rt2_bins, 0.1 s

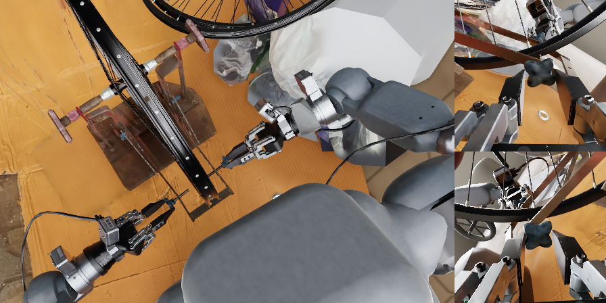R 249 -63 209, -1 99 -13, 61 -10 -78, 27. L 230 98 210, 14 -99 -4, -86 -14 48, 29. Camera 98 27 1428, 14 -8 -99, -50 -87 0

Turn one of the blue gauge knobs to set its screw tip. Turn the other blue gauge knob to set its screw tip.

0 128 128 128 128 164 123 198 128 128 128 134 91 127 203
